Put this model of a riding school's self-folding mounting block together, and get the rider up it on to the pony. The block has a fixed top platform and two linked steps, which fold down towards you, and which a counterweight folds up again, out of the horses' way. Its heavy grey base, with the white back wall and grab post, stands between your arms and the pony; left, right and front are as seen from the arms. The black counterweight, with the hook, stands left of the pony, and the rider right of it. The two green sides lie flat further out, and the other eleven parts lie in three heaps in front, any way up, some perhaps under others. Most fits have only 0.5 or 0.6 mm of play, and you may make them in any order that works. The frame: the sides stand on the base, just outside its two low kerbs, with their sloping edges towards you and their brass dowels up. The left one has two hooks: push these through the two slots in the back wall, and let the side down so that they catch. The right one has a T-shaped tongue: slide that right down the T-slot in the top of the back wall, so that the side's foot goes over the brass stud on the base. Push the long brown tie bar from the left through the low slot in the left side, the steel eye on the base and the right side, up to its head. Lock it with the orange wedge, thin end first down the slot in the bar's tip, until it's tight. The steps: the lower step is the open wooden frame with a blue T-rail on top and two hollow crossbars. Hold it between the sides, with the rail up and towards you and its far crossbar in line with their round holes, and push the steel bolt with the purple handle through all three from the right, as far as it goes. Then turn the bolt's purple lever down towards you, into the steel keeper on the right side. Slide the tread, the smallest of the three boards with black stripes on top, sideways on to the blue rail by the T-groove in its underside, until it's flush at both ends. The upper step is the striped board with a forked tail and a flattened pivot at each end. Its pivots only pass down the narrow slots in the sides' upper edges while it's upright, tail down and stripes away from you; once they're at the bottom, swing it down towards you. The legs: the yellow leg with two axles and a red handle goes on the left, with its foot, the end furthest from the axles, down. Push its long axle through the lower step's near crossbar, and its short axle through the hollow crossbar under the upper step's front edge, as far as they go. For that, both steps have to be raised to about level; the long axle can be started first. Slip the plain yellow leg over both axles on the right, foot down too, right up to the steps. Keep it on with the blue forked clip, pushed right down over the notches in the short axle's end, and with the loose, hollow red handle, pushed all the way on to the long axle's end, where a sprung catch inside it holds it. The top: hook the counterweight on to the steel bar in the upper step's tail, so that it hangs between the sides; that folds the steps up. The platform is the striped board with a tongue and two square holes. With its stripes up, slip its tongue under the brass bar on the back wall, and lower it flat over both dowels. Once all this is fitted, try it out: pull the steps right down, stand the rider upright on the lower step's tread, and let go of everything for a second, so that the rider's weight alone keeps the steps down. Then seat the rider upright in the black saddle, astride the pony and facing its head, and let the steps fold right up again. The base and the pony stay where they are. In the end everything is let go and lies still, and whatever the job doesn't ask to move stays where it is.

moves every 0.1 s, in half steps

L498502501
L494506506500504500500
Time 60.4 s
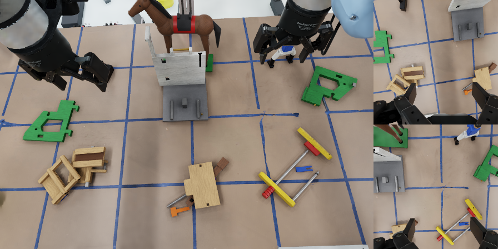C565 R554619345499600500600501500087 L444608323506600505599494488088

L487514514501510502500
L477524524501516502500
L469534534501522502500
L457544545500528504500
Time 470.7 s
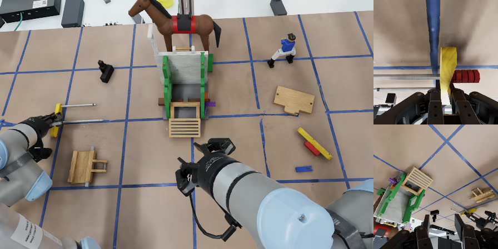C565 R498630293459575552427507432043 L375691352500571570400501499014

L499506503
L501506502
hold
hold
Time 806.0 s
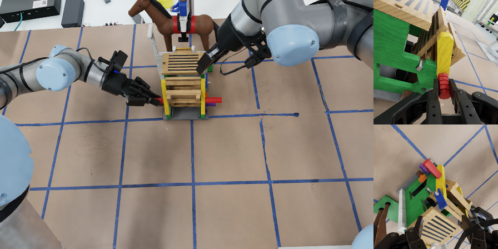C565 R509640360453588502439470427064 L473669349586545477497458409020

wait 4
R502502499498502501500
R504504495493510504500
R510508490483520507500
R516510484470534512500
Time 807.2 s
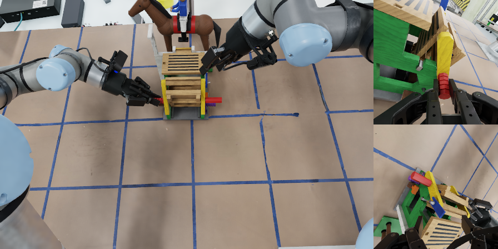C565 R513642357445584496427450454064 L473669349586545477497458409020

R538506469416588527500
R539500471410590528500
R540496473406592528500
R540490477405590526500
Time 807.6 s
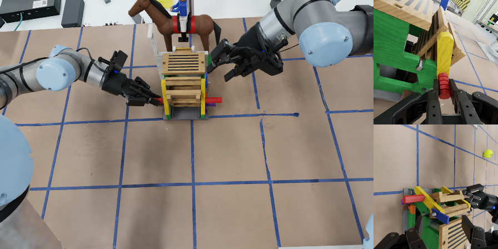C565 R517642353434574490425434504064 L473669349586545477497458409020

R539486483405586526500
R537484488411580525500
R535484492417572524500
R532484496427562521500
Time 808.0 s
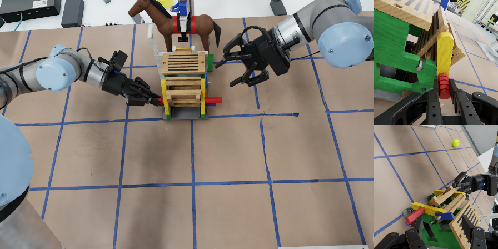C565 R522640352423562488442437552064 L473669349586545477497458409020

R527486499439550518500
R521490500455536514500
R513494499470524508500
R509496500482514505500
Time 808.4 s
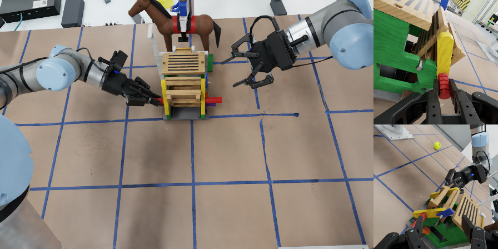C565 R524638352417555490456447572064 L473669349586545477497458409020

R504498500490508503500
hold
hold
hold
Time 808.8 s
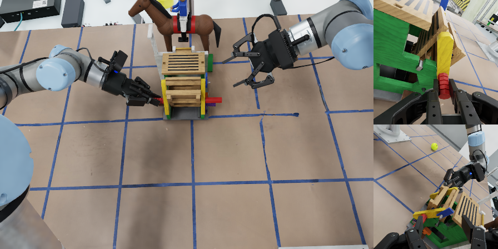C565 R525638352416554490458449575064 L473669349586545477497458409020

hold
R504518500492506502500
R512556500474520508500
R522608499449540515500
R532656496421558524500
R538682486404568529500
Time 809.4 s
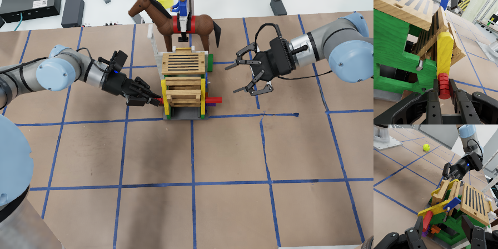C565 R527649352412548493472462588064 L473669349586545477497458409020

R537678477401568533500
R531646473417558528500
R522600478442540519500
R513560486464524513500
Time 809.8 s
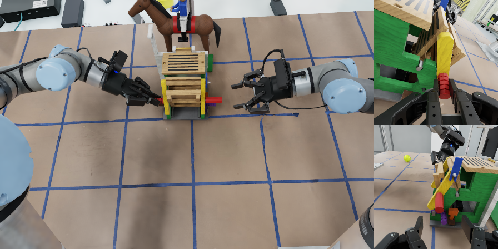C565 R531667349407536501498494600064 L473669349586545477497458409020

R507532492481512506500
R502516496490506503500
R502508499
R500506500
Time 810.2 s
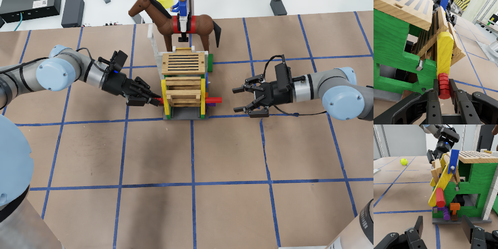C565 R531669348406534502502500600064 L473669349586545477497458409020

R500504500
hold
hold
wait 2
R496504500500500500460
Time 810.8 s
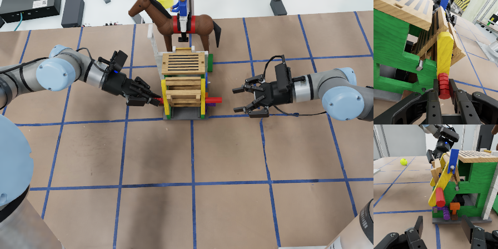C565 R531669348406534502503500600064 L473669349586545477497458409020

R488502500500500500460
R484502500500500500460
R479500500
R482500501500498500460
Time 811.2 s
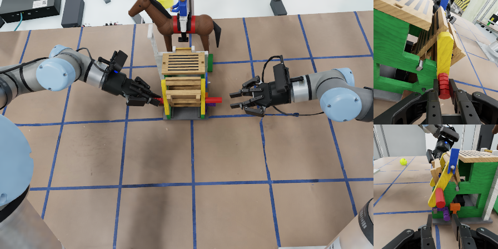C565 R530670348406534503503500600029 L473669349586545477497458409020

R482500501500498500466
R484500500500498500475
R485500502500500500476
R485500502502500499490
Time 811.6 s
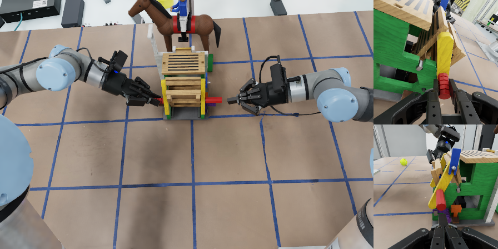C565 R528670348406534502502500600000 L473669349586545477497458409020

R485500502
R486500499
R487500498
R490500499
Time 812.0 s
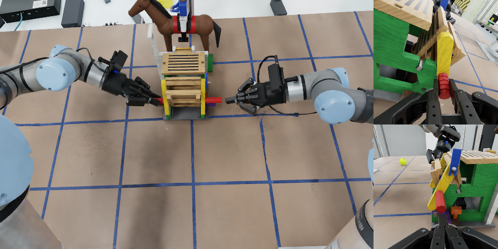C565 R526670349406535502502500600000 L473669349586545477497458409020

R490500499
R491500500
R491500500
R491500500
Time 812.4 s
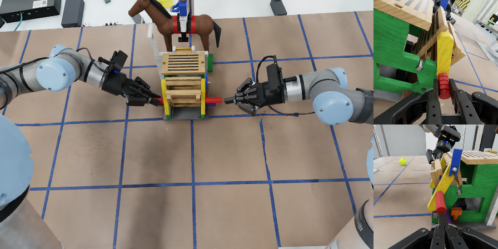C565 R526670349406535502502500600000 L473669349586545477497458409020

R490500499
R490500499
R490500499
R490500499
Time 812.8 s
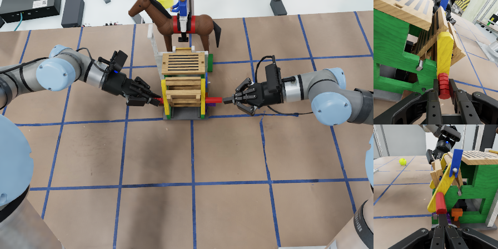C565 R525670349406535502502500600000 L473669349586545477497458409020

R491498500
R491498500
R491500500
R493500499
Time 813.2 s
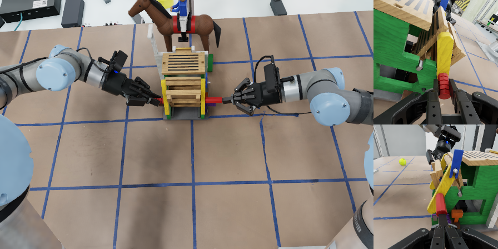C565 R524670349406535502502500600000 L473669349586545477497458409020

R495500498
R496500498
hold
hold
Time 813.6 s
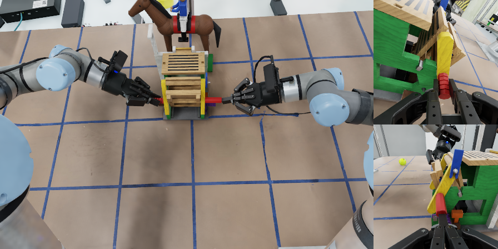C565 R524670349406535503503500600000 L473669349586545477497458409020

R497500499
R496498500
R496498500
R493498499
R496498500
R496500500
R495500498
